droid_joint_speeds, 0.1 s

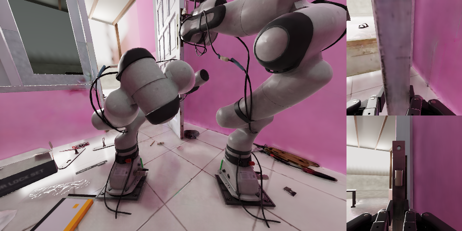R joints 7 -49 20 -129 21 188 -7, 370 -42 923, 89 37 26, 39 -92 0, 21. L joints 31 -67 -71 -138 3 148 -71, 456 -10 460, 88 36 -31, 38 -92 -1, 39. Camera -532 -1 537, 96 7 -28, 6 -100 -2

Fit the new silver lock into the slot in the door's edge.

[-0.03, 0.12, 0.03, 0.06, -0.01, 0.06, -0.01, 1.00, 0.00, 0.00, 0.00, 0.00, 0.00, 0.00, 0.00, 1.00]
